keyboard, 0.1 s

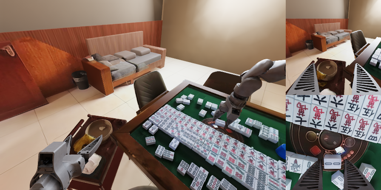R 508 581 507, 8 99 15, -88 -1 47, 67. L -244 442 293, -3 37 93, 100 2 2, 118. Base. Camera 583, 0 59 81, 100 0 0

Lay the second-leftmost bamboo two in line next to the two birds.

R> w1 x23 L> x1
